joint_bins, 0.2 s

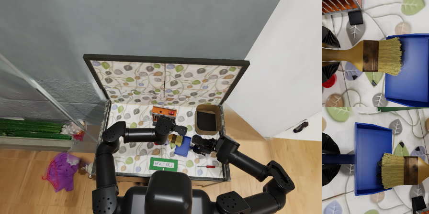R joints -52 -69 67 -130 -36 59 35, 360 -192 34, 9 37 -92, 97 -25 0, 18. L joints -81 18 -96 -101 -4 69 -77, 439 19 61, 1 3 -100, -97 25 0, 24. Camera 51 26 1262, 44 2 -90, 5 -100 0

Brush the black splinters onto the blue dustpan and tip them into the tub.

128 128 128 128 128 128 128 0 129 127 130 129 129 127 128 0
